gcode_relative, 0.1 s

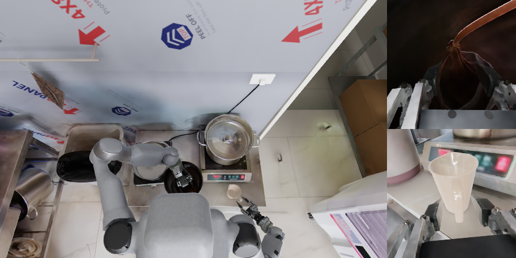R 187 -371 95, 72 54 -44, 60 -80 -1, 50. L 251 -19 247, -44 -34 -83, -40 90 -16, 52. Camera 33 -24 1594, 42 -2 -91, -2 -100 2

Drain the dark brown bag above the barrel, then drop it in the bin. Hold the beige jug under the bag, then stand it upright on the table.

T1 G91 G1 X0.7 Y0.4 Z-0.3 A0.0 B0.0 C0.0 S48.6
T2 G91 G1 X-4.6 Y-2.9 Z-10.6 A0.0 B0.0 C0.0 S51.0
